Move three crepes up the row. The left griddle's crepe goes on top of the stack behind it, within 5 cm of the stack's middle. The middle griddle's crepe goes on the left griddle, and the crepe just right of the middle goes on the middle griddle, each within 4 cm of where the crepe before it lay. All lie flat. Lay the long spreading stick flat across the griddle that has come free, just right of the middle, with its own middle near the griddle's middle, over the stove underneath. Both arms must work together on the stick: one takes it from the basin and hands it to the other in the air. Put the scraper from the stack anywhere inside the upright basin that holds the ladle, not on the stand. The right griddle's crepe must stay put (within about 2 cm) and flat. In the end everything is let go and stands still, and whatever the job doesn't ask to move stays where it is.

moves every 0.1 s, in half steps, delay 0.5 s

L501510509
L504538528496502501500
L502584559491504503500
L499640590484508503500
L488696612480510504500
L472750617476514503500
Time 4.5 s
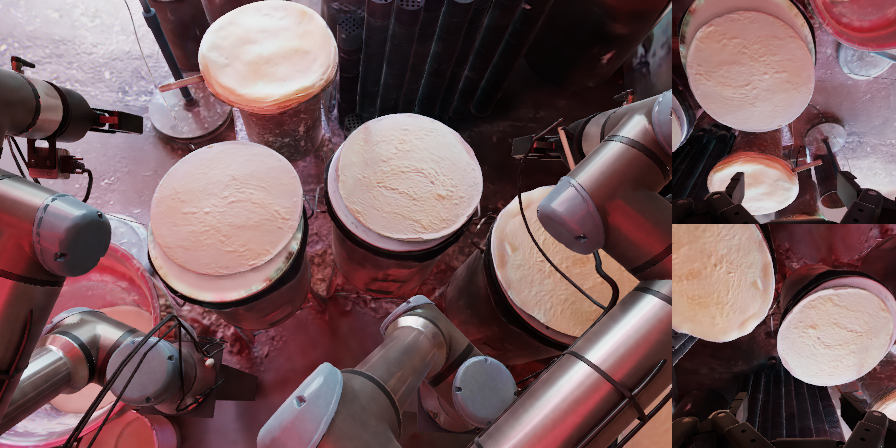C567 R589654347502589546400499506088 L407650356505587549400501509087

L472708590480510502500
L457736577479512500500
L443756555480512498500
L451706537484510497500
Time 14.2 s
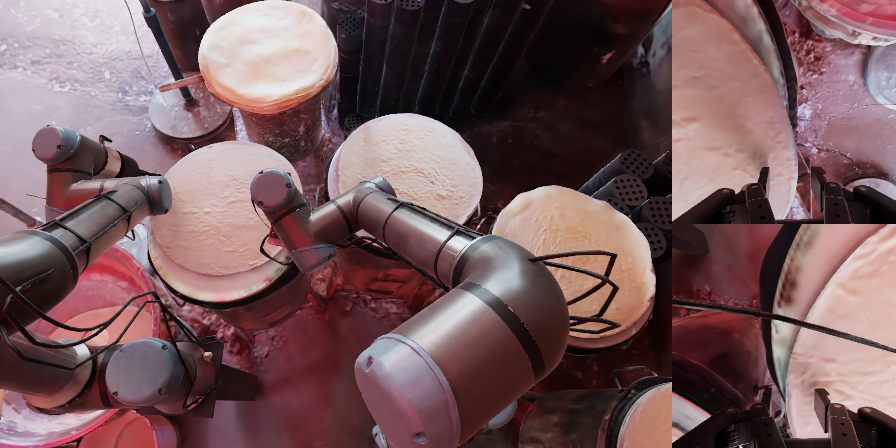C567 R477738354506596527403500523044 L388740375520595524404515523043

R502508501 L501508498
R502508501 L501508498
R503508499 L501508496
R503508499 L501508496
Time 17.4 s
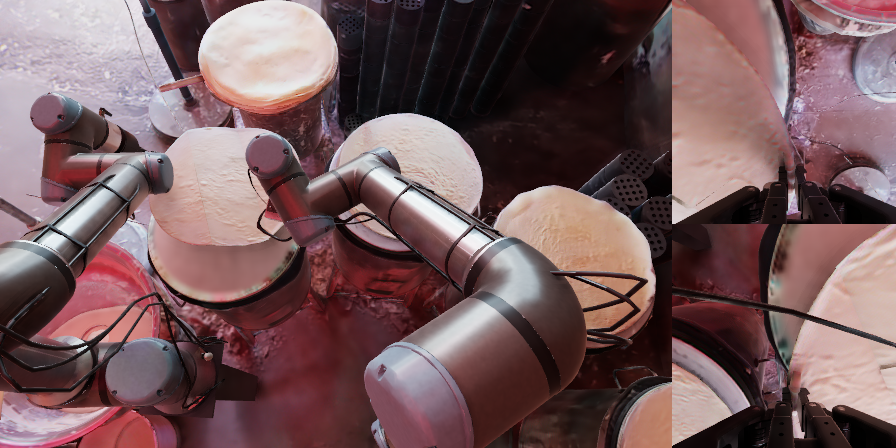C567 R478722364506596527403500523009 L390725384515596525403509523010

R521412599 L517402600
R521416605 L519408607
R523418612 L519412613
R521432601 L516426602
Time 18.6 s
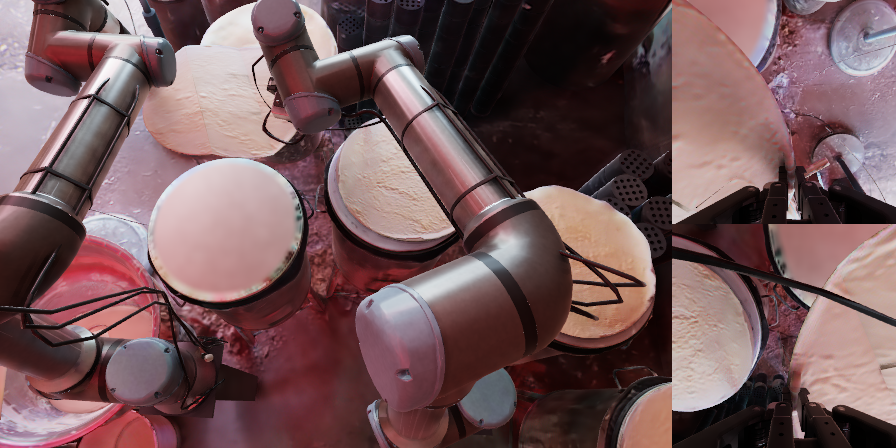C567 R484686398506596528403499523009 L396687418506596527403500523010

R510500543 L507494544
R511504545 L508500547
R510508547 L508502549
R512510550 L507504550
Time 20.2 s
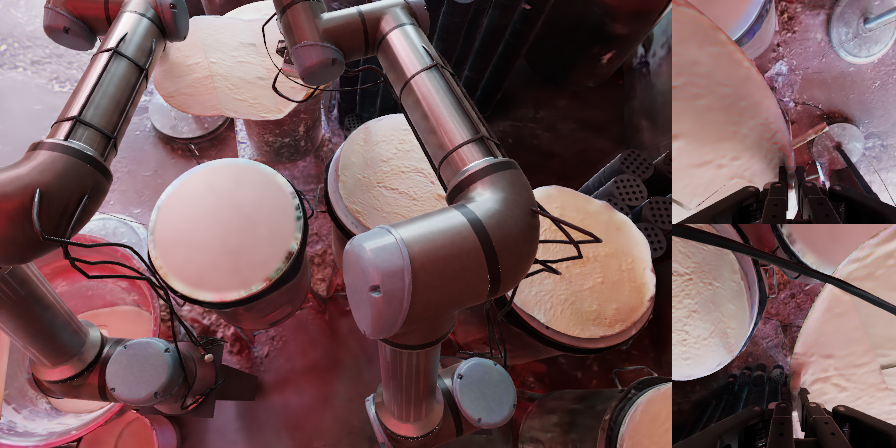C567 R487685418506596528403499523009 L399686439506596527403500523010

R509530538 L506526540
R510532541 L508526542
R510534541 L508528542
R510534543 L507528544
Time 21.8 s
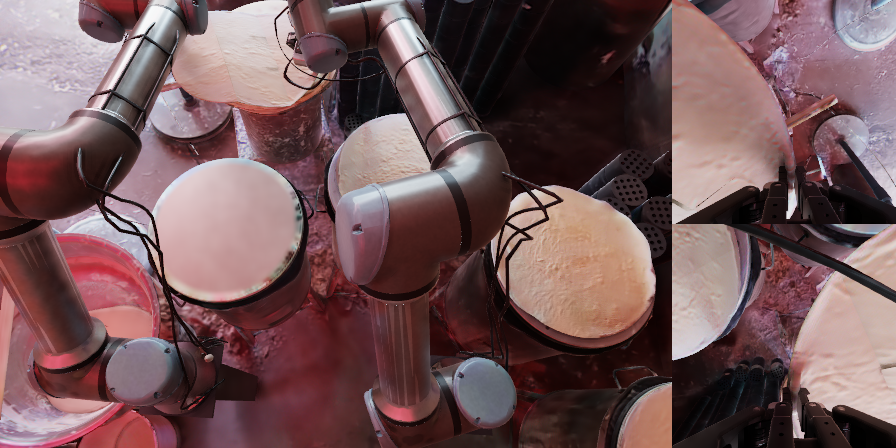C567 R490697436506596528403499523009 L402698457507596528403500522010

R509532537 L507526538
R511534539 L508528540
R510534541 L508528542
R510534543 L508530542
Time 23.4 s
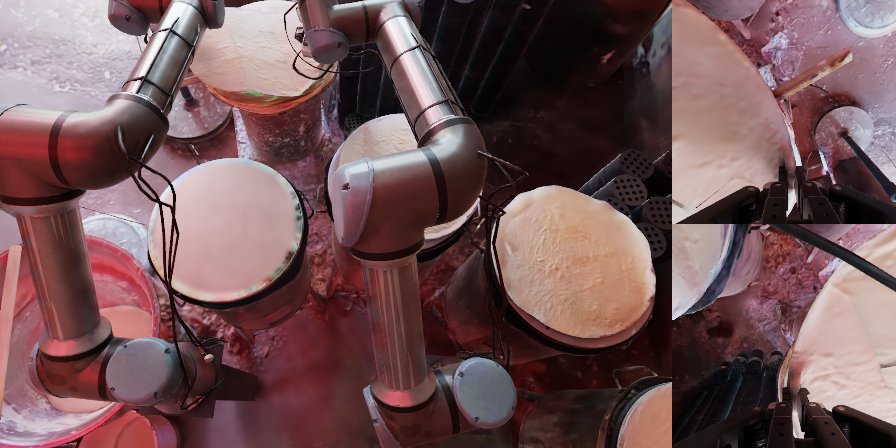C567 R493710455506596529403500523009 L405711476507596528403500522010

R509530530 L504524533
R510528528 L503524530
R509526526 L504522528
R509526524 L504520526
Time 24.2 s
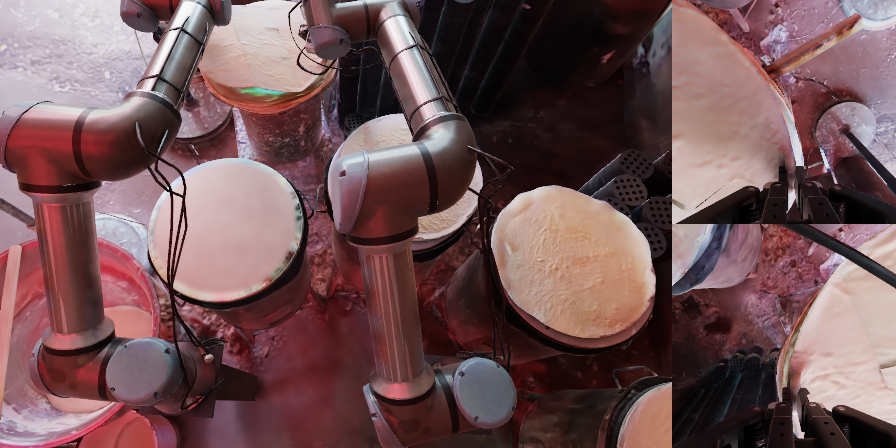C567 R495715463506596529403500523009 L407717484507596528403500522010

R508520515 L502514515
R507518513 L502512515
R507518513 L502512513
R505516510 L502510513
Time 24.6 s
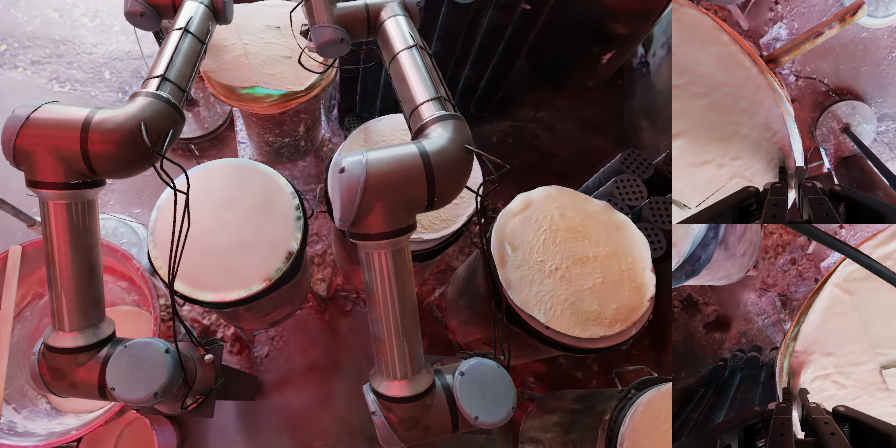C567 R495717466506596529403500523009 L407719487507596528403500522010

R505516510 L501510511
R506514508 L501510511
R506514508 L501510509
R506514508 L501508509
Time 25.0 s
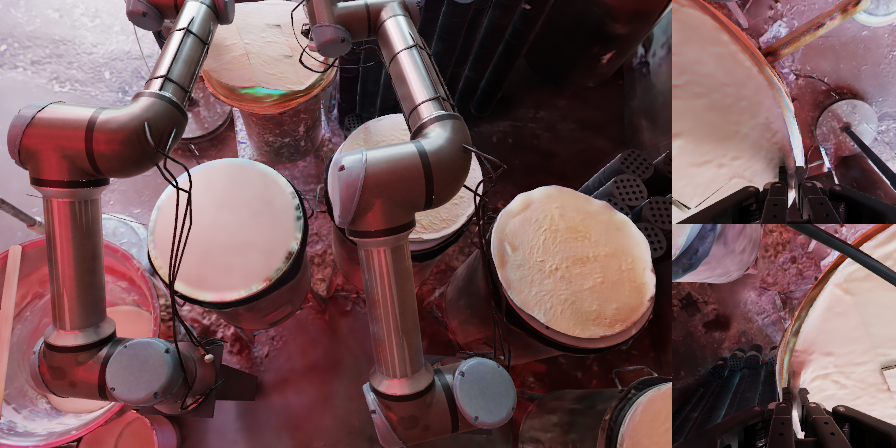C567 R496718468506596529403500523009 L407720489507596528403500522010

R506514508 L501508509
R506514508 L501508509
R506514506 L501508509
R506514506 L501508509
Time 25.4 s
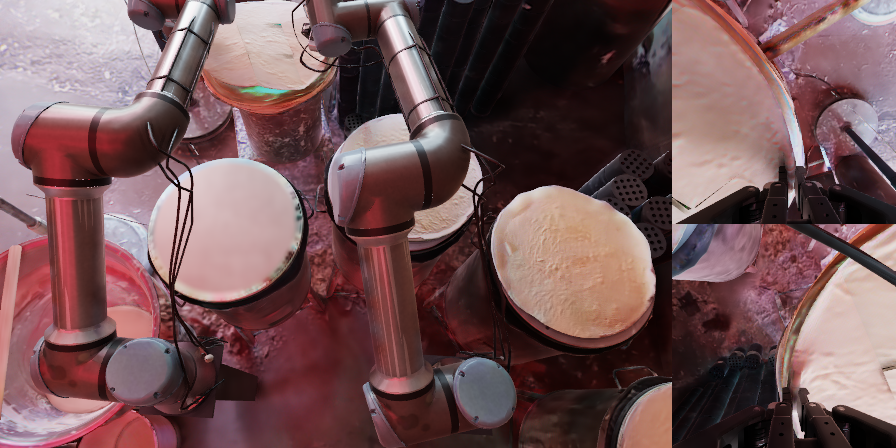C567 R496719469506596529403500523009 L407721490507596528403500522010

R506514506 L501508509
R506514506 L501508509
R506514508 L500508508
R505512506 L500508506
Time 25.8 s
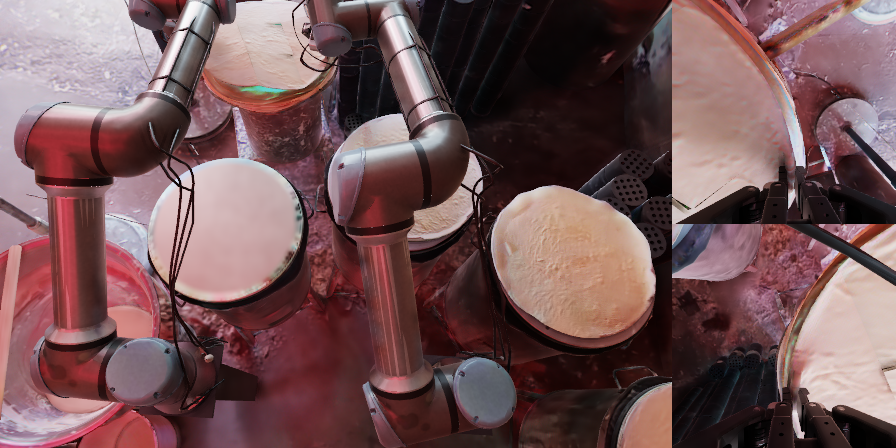C567 R496720470506596529403500523009 L408721491507596528403500522010

R505512504 L501506504
R505510504 L501506504
R504510501 L499504502
R504510501 L499504502
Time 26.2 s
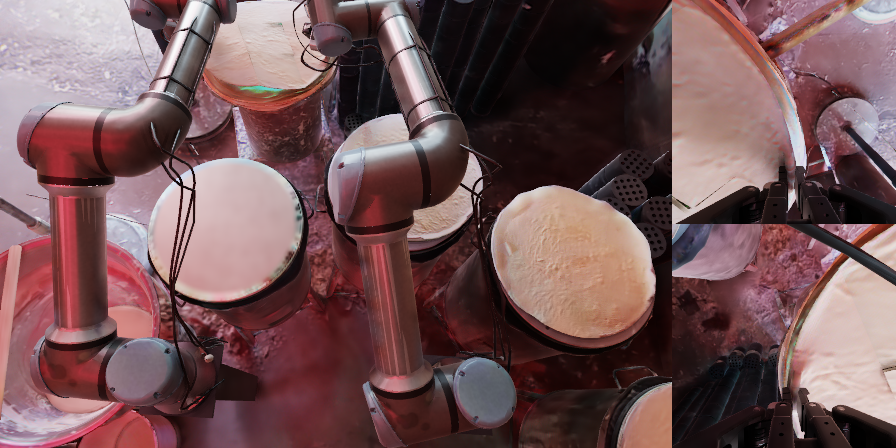C567 R497720471506596529403499523009 L408722492507596528403500522010

R504508501 L499504502
R504506501
R502504501
hold
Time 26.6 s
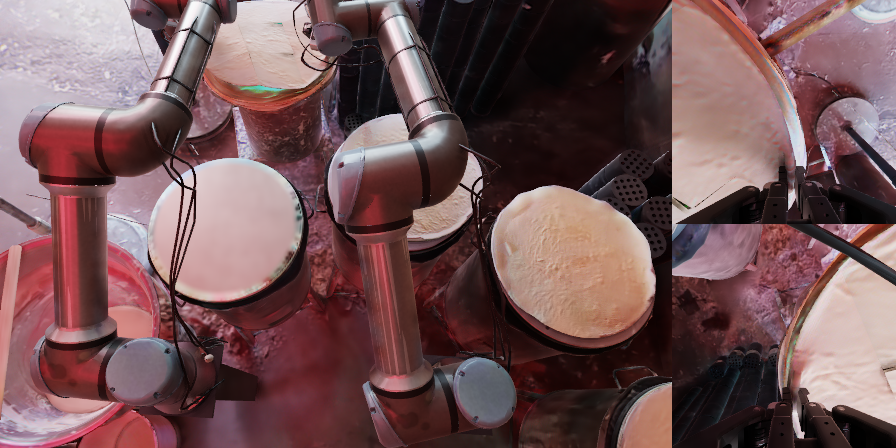C567 R497721471506596529403500523009 L408722492507596528403500522010

hold
hold
hold
hold
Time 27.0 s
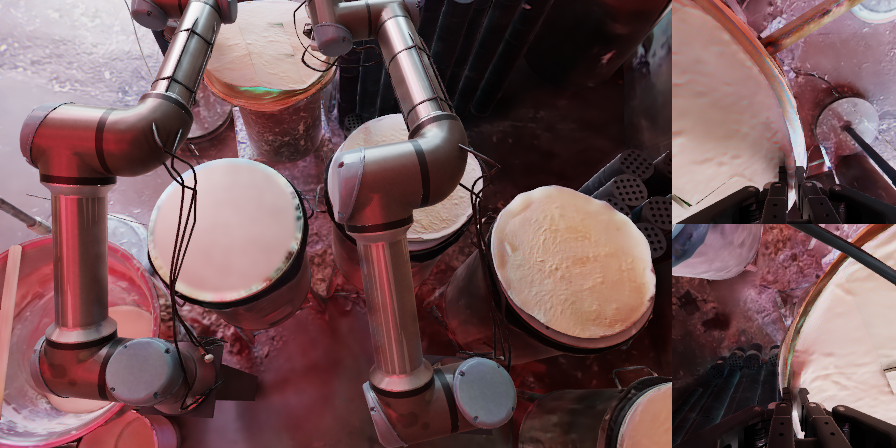C567 R497722472506596528403500523009 L408723492507596528403500522010

hold
R500498500502500501535 L500498500500500500534
R500496500502500501535 L500496500500500500534
R513464485502500501535 L500462479500500500534
R526428470502500501535 L502428459500500500534
R547404450502500501525 L504404426502502501525
R564394430500498500511 L507390399502502501510
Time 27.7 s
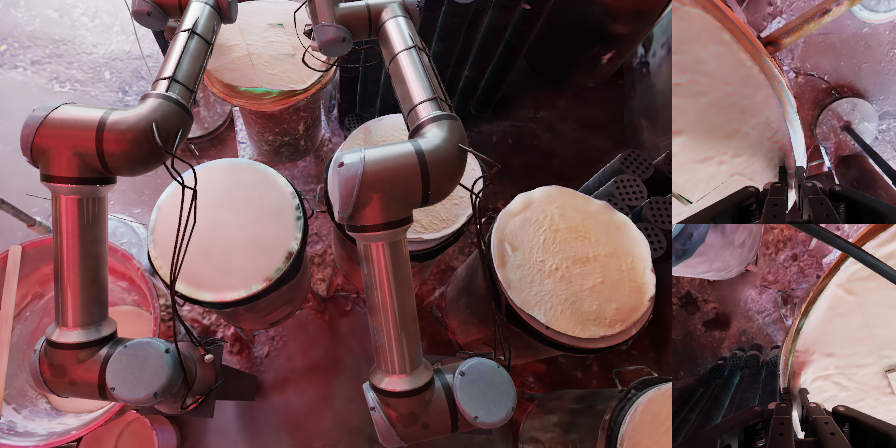C567 R497722472507596528403500523009 L408723492506596528402500522010

R577392415 L509390379
R586394408 L508390368
R589394404 L508392360
R591396403 L507392358
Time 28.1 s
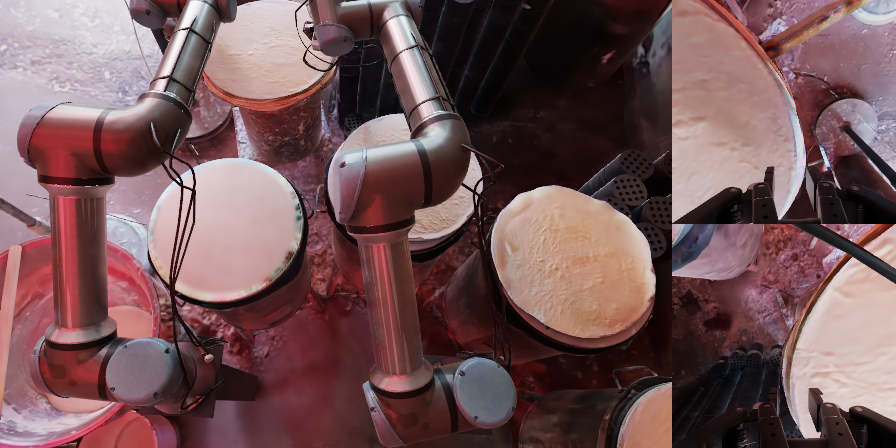C567 R499717470507596529403500523044 L407718490506596528402500522044

R570420425 L507418391
R548446448 L505444424
R526470470 L503468457
R511484485 L503482478
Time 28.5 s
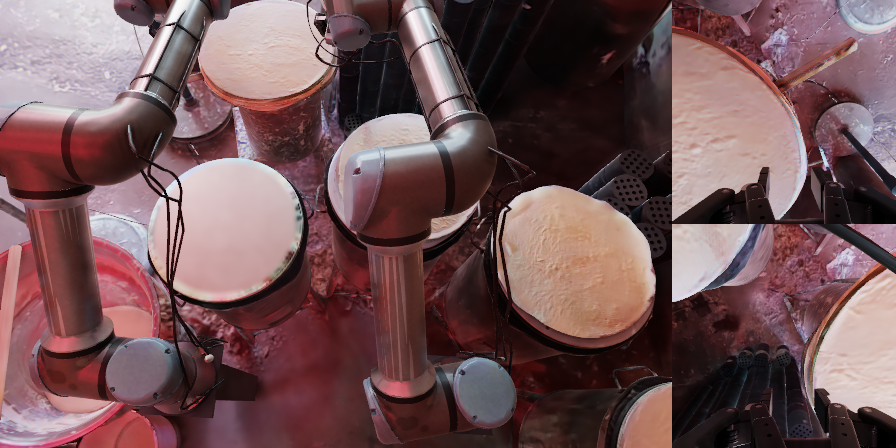C567 R507706461507596529403500522044 L408707477506596528403500523043

R504492493 L503490490
R501496496 L502494494
L503496497
hold
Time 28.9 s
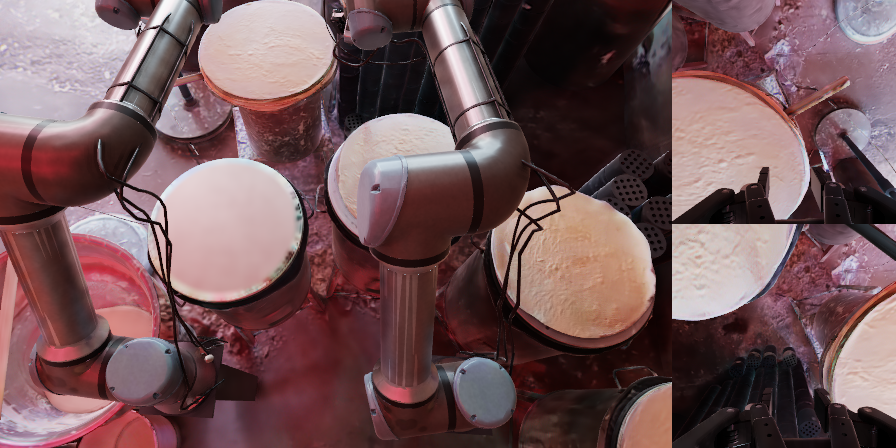C567 R517696451506596528403500522044 L409696463506596529403500523044

hold
hold
hold
hold
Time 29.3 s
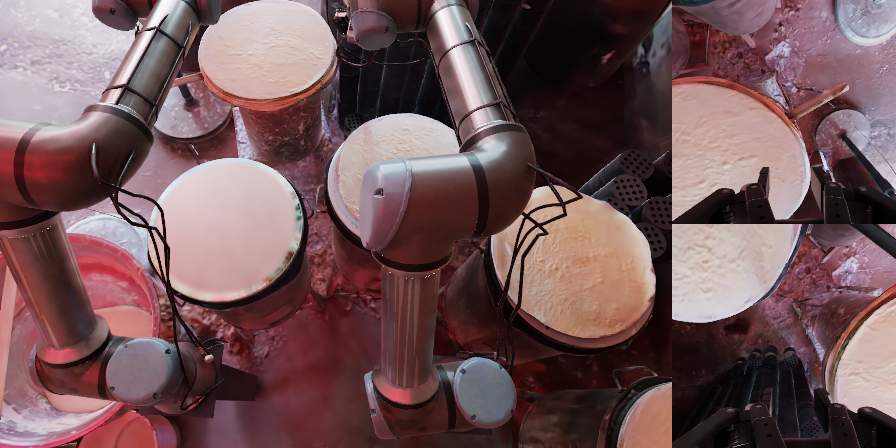C567 R517695450506596529402500522044 L409695462506596529403499523044

R509502499
R538508491498504499500
R581518477496506499500
R633528458492510498500
R680540433490514499500
R724554403486516498500
R682546415488514498500
R701554389485516500500
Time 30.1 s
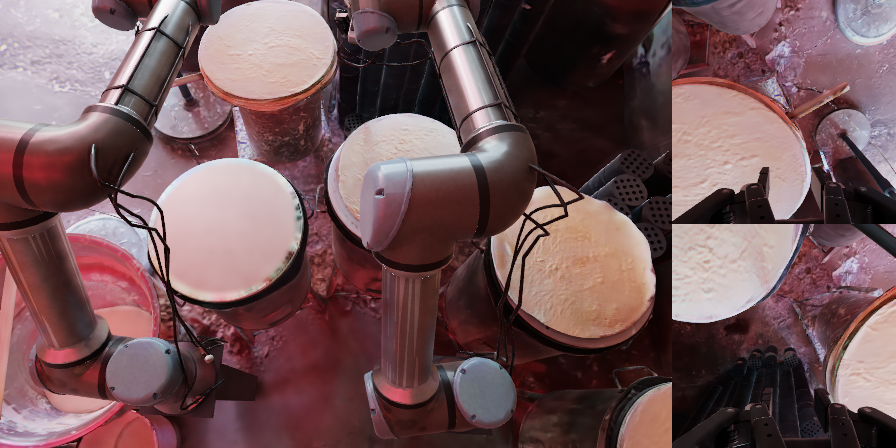C567 R519695450506596528403500522044 L409695461506596529403500523044

R715566358484518499500
R672554380487514500500
R689566346485516502500
R693576313484518503500
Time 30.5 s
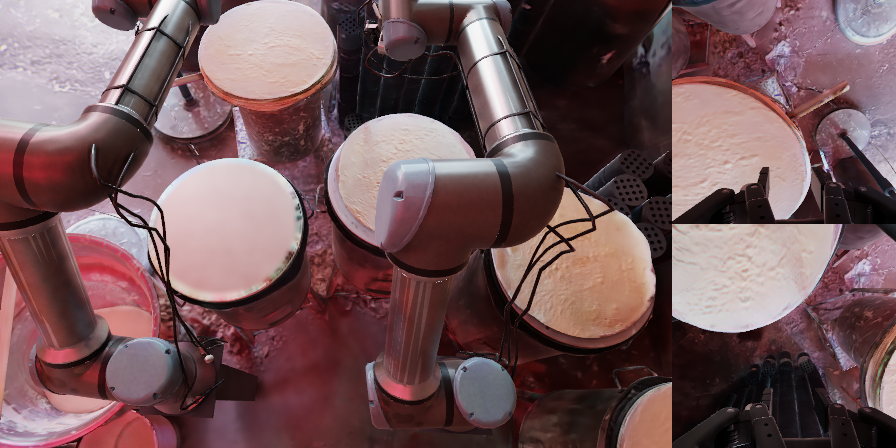C567 R538699443509597524404502527044 L409695462506596529403500523044

R652564344487514502500
R654574310484516503500
R645584286484518505500
R612568324488516505500
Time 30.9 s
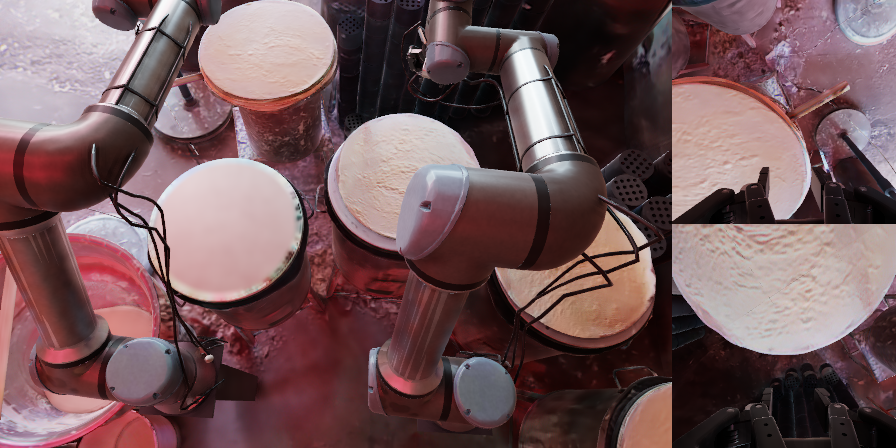C567 R565707427510598517406504534044 L409695462506596529403500523044

R605576300487516507500
R590582289487518507500
R577588275487518508500
R561590274487518508500
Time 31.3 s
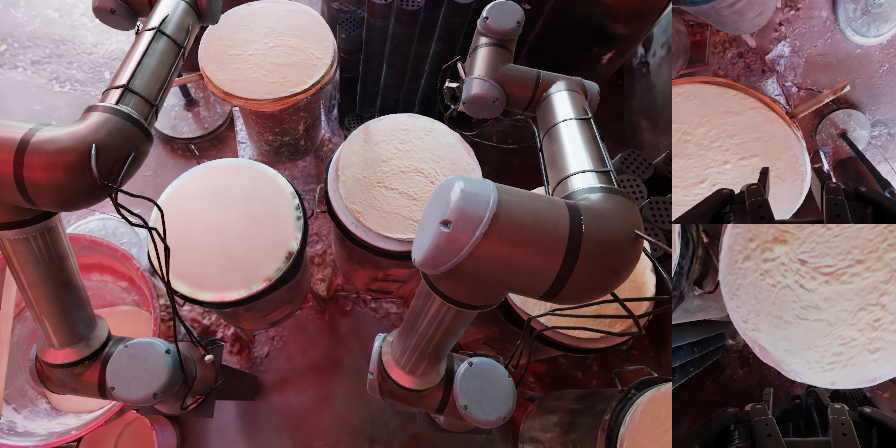C567 R583714409510599511408505539044 L409695462506596529403500523044

R540584292487516508500
R523570327489514507500
R511552371492510506500
R505534418496506505500
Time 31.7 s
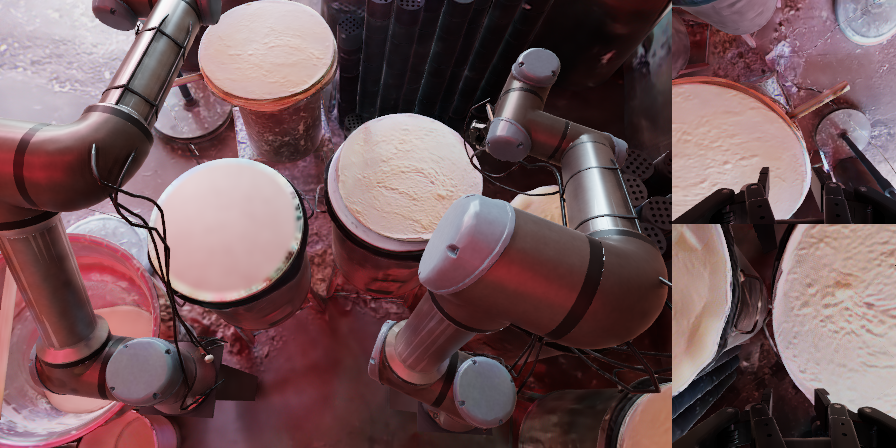C567 R598725381508600504412505546044 L409695462506596529403500523044

R500520452
R500510475
R500506487
R500504494
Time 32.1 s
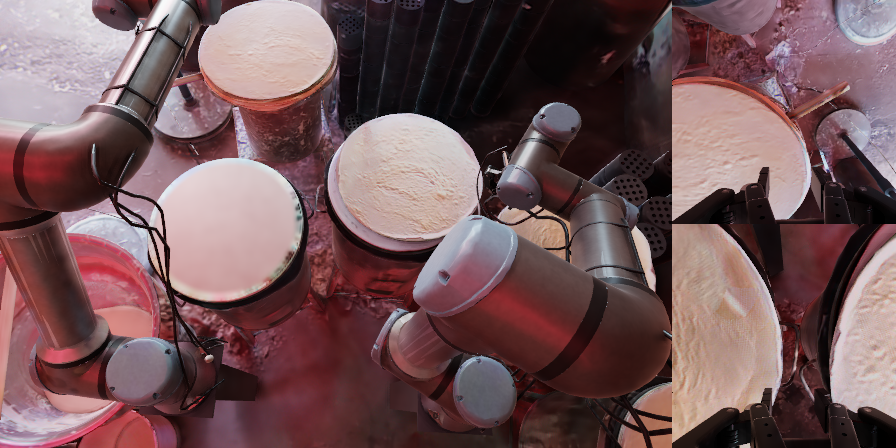C567 R603734357505600499415505552044 L409695462506596529403500523044

hold
hold
hold
hold
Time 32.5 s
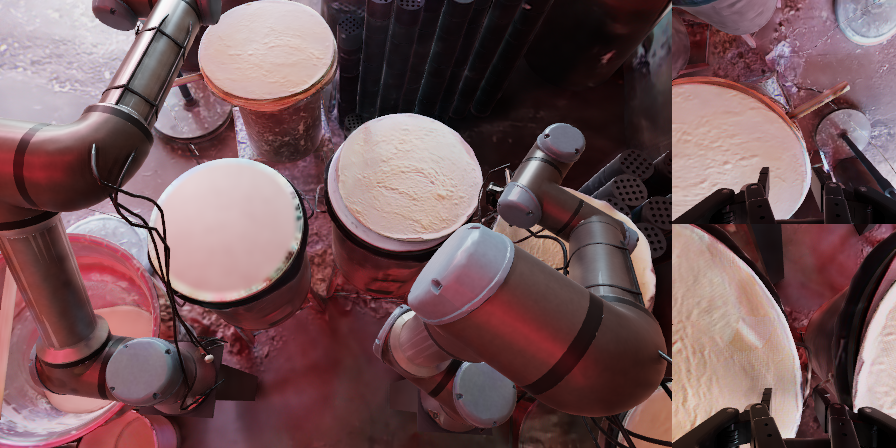C567 R603737352504600498415504553044 L409695462506596529403500523044

L511504497499498497500
L546514487497496497500
L599532471491492495500
L664552445488490492500
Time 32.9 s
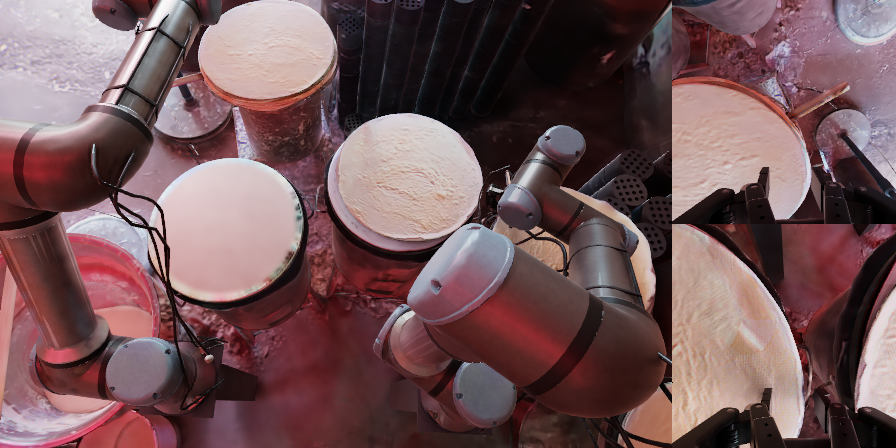C567 R603737351503600498415504553044 L409695462506596529403500523044

L724570415483486493500
L687560425485488493500
L719572397483484495500
L741584366478480495500
L697570386482484496500
L719582351480482498500
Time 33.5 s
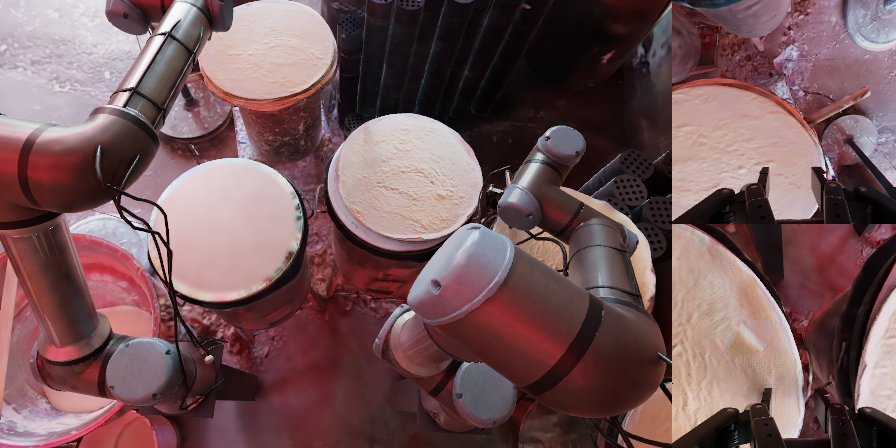C567 R603737351503600498415504553044 L419699458507596526402502520044

L660560385486486498500
L682572350483484501500
L693584313482480503500
L656568344486484504500
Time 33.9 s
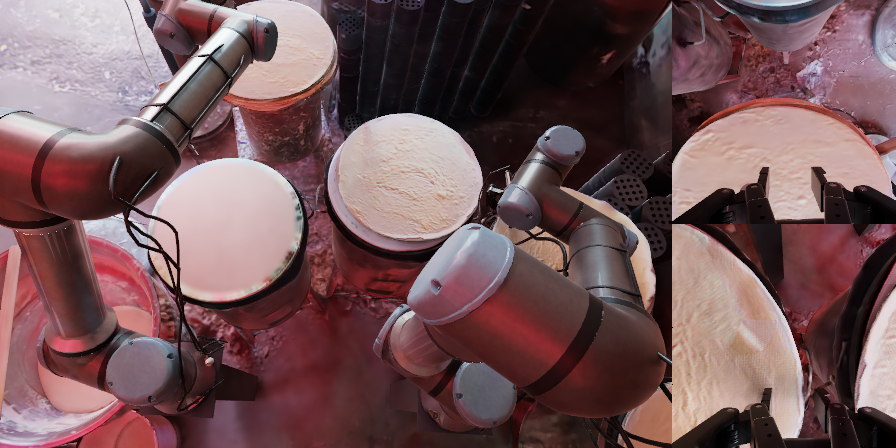C567 R603737351503600498415504553044 L449709444509598518401507512044

L661576316484480505500
L650578302485480508500
L615562341487484507500
L605562332489484507500
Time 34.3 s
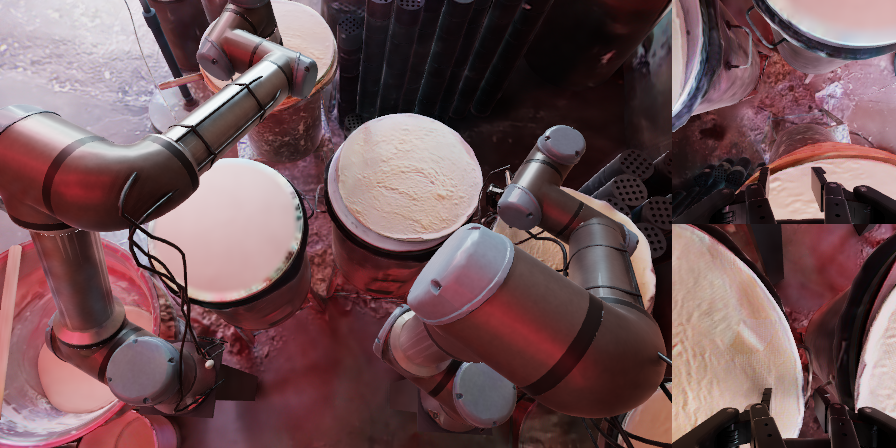C567 R603737352503600498415504553044 L471718428508599511400508505044

L588558339491484508500
L577554348491486508500
L557542378494488506500
L539528416496492505500
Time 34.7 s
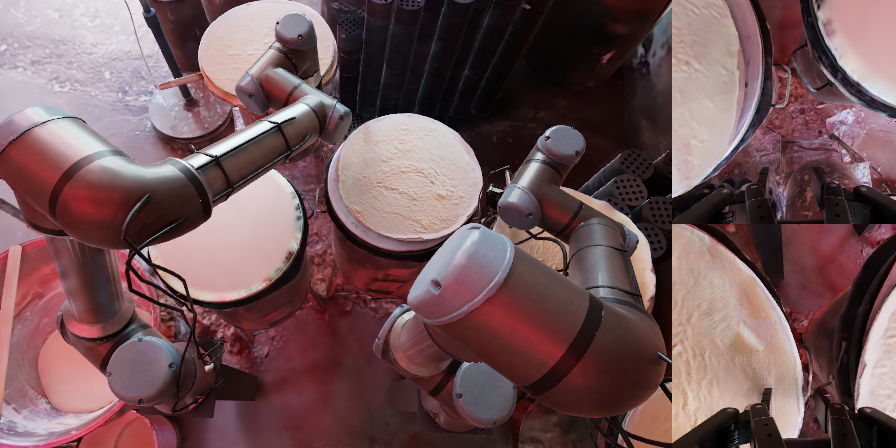C567 R603737351503600498415504553044 L488726409505600506400505497044

L522516450
L512508474
L508502488
L504500495
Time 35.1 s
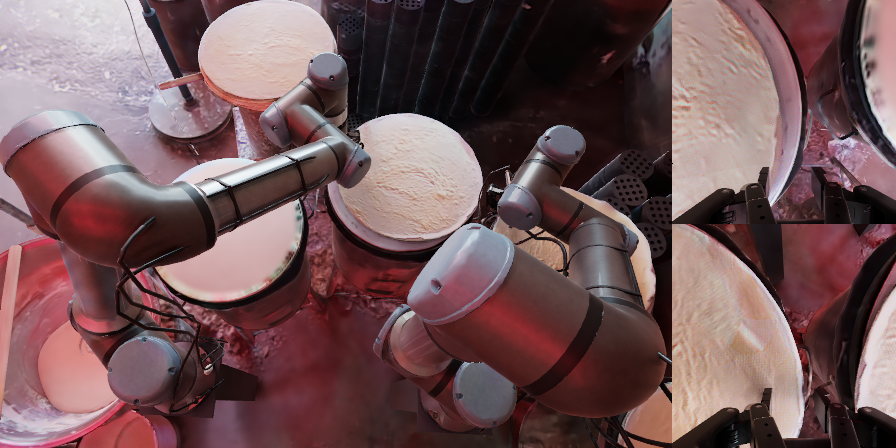C567 R603737351503600498415504553044 L501734387501600501401501490044

hold
hold
hold
hold
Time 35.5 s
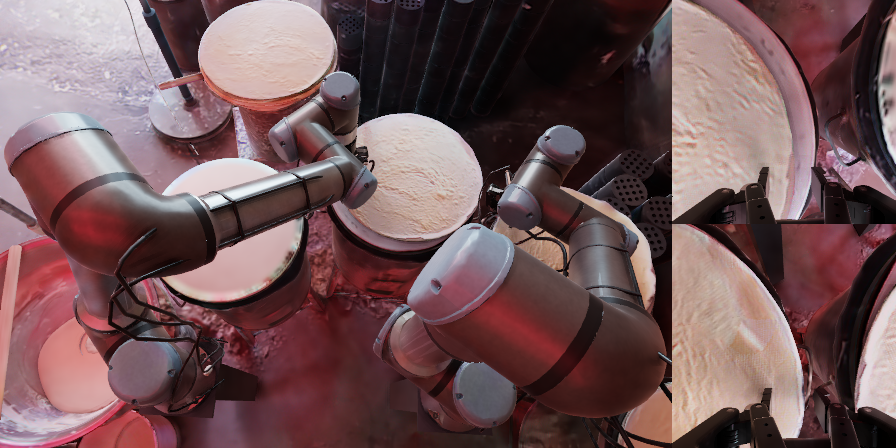C567 R603737351503600498415504553044 L503736381500600500401500488044

hold
L500502500
R497502501 L498504499
R497504501499500497500 L498504499
R497506501 L497506497
R497508501 L497508497
R496508501 L497508497
R497506501 L497506497
R497506501 L499506497
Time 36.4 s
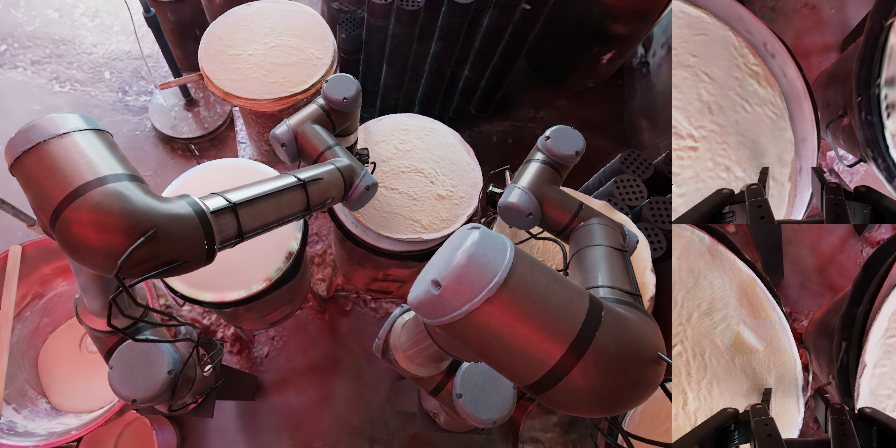C567 R603737352503600498415504553044 L504736381500600500401500488044

R497506501 L499506497
R498506499 L499508497
R498506499 L499508497
R500506500 L501508498
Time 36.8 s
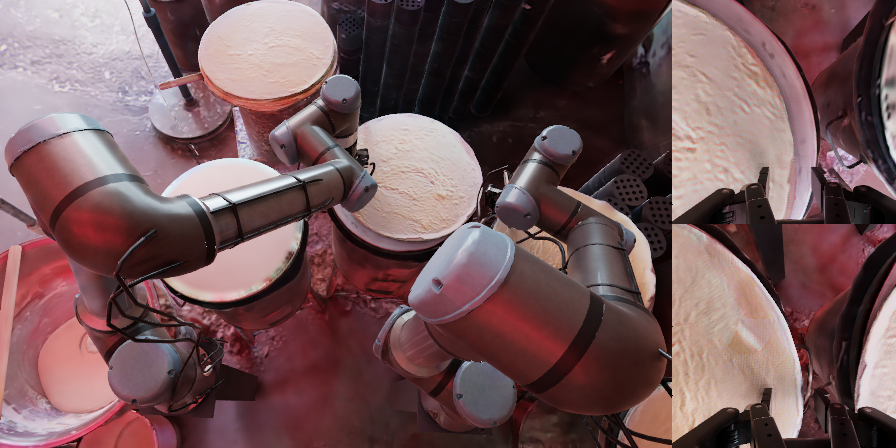C567 R603738352504600497415505553044 L503737381500600500401500488044

R500506500 L500508500
R500506500 L500510500
R500508500 L500510500
R498508499 L501510498
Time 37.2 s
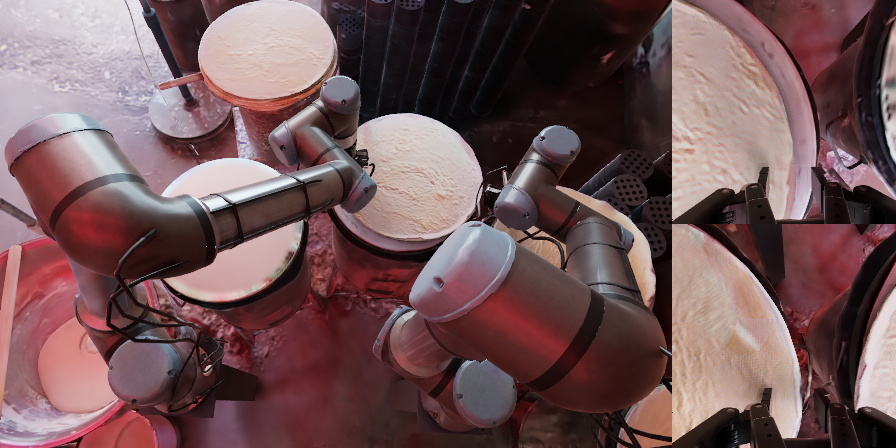C567 R603738352504600497415505553044 L503737380500600500401500488044

R498508499 L499510497
R498508499 L499510497
R500500500 L500500500
L500500500
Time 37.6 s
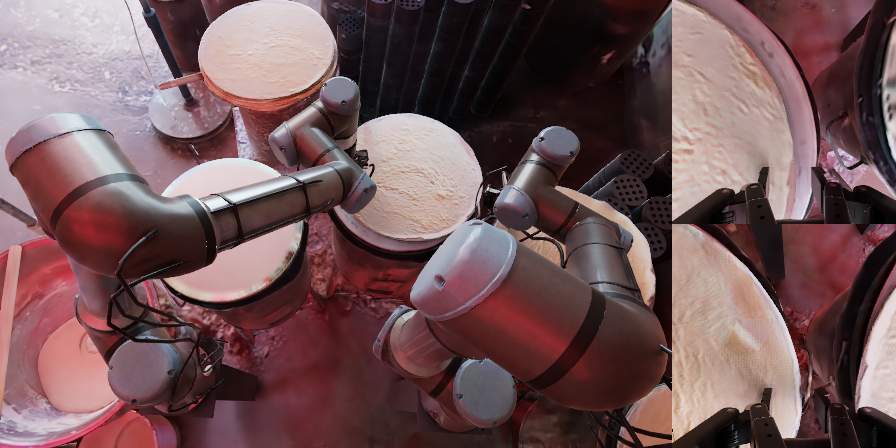C567 R603739352504600497415505553044 L503738380500600501401500488044

hold
R498496499
R498494499
R498492499
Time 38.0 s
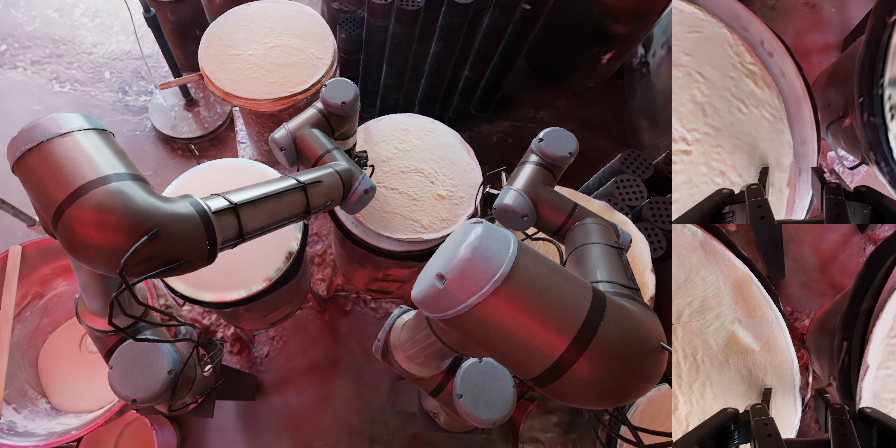C567 R603739352505600497415505553044 L503738380500600501401500488044

R500492500
R501492503
R501492503500500500460 L500502500500500500460
R501492503500500500460 L500502500500500500460
R501492503500500500460 L500502500500500500460
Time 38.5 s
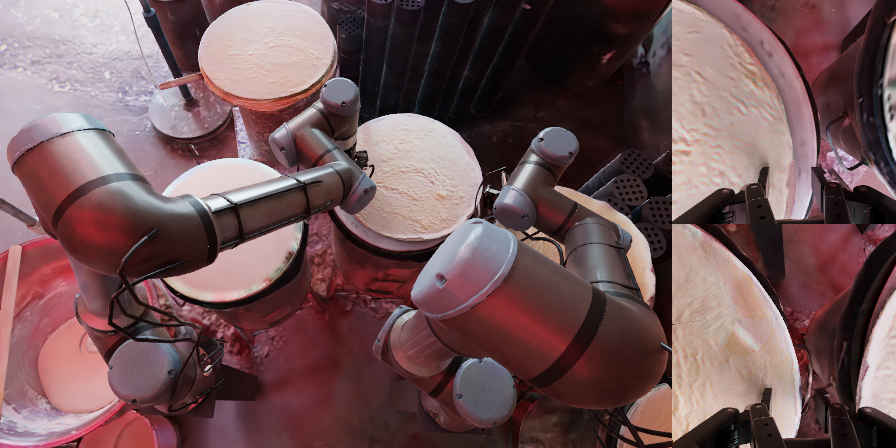C567 R603739352504600497415505553044 L503738380500600500401500488044

R501492503
R499494502501500498469 L500500500500500500468
R500496500501500498483 L500500500500500500483
R500496500501500498490 L500500500500500500489
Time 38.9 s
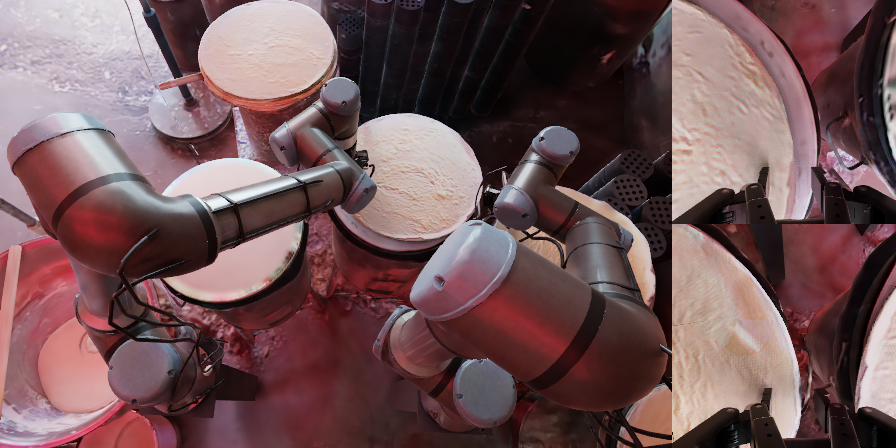C567 R603739352504600497415505553044 L503738380500600500401500488044

R500498500502500501490 L500500500500500500489
R500498500500500500490 L500500500500500500489
hold
hold
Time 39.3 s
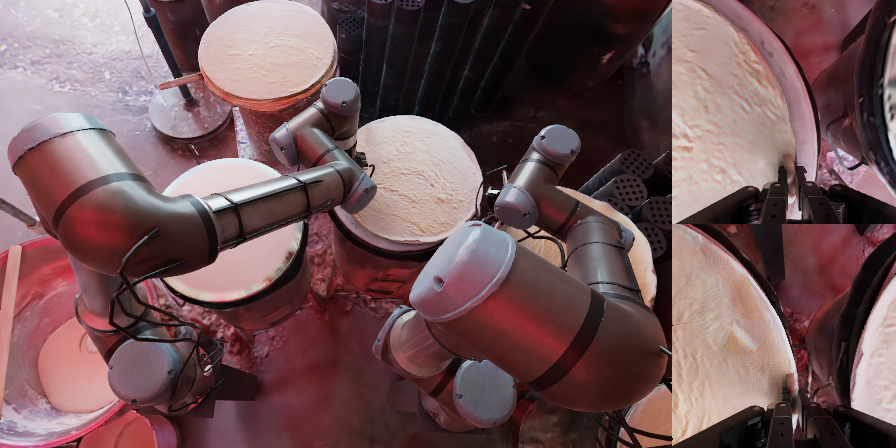C567 R603738352504600497415505553010 L503738380500600500401500488010

hold
hold
hold
hold
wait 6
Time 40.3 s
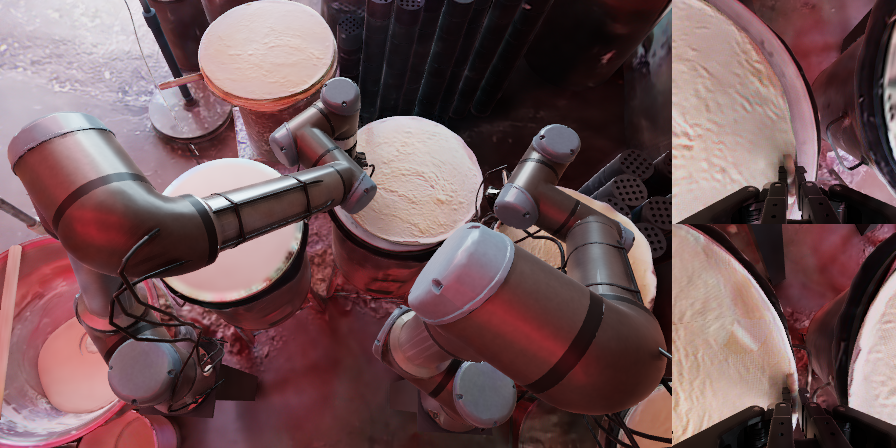C567 R603738352505600497415505553009 L503738380500600500401500488010

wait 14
R469474519501500503491 L464474493
R437446539503500503491 L427446485
R410420560505500506491 L393420479
R391402573505500506491 L369402476
R379394577506502506491 L358396472
R374390580506502506491 L354392471
R403414562505502506491 L388418477
R432440542 L421442484
R461464523 L455468490
